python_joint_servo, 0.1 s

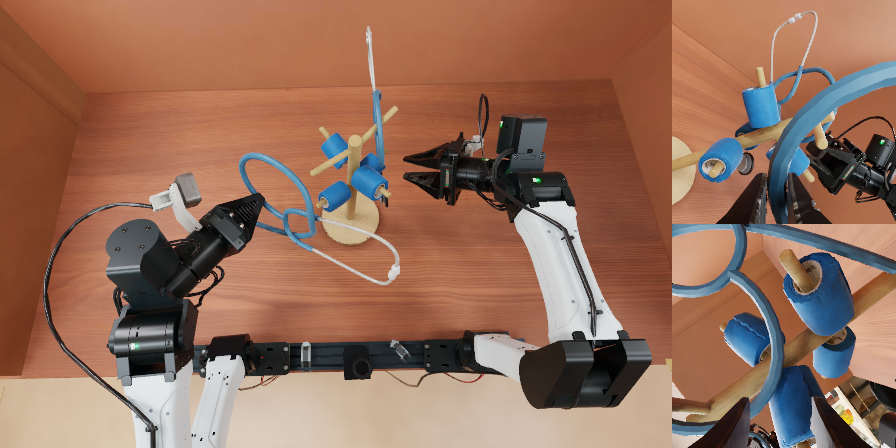R joints 1 81 70 -37 -62 77, 334 -102 305, 32 88 -36, -60 -11 -79, 32. L joints 3 43 60 -38 39 -48, 239 161 389, 77 -58 -26, -11 -54 84, 10. Camera 26 32 905, 32 1 -95, -2 -100 -2
right.servo_j([0.010, 1.414, 1.227, -0.653, -1.076, 1.346])
right.gripper.move(0.032)
left.servo_j([0.056, 0.750, 1.054, -0.655, 0.680, -0.830])
left.gripper.move(0.010)

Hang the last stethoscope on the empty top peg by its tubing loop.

right.servo_j([-0.049, 1.417, 1.289, -0.753, -1.131, 1.231])
right.gripper.move(0.036)
left.servo_j([0.012, 0.761, 1.021, -0.589, 0.683, -0.808])
left.gripper.move(0.000)
